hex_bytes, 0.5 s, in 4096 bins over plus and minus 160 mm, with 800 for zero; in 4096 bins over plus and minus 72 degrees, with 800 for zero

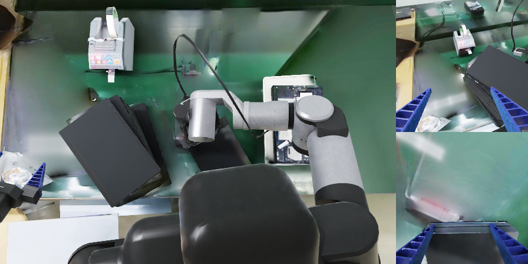R 22 1096 162, -1 100 1, 87 0 49, 94. L -405 764 58, 20 57 80, 97 -1 -24, 103. Camera 1122, 0 99 16, 100 0 0

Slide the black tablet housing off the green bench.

7FA7FA7FE800800800178800800800800800800000
